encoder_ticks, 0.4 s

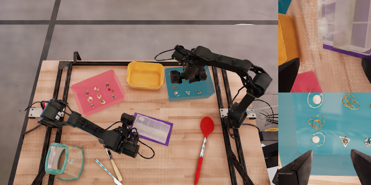R joints -39 98 72 -63 -1 43, 194 -223 110, 0 3 -100, 12 -99 -3, 47. L joints -21 120 73 -38 -50 4, -11 61 56, 70 -33 -64, -60 22 -77, 80. Camera -294 14 1052, 41 0 -91, 0 -100 0
1600,3167,2871,1328,2040,2538,47,1814,3414,2878,1616,1483,2089,80

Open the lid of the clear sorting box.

1661,3232,2783,1487,2037,2581,46,1814,3446,2905,1624,1477,2098,80
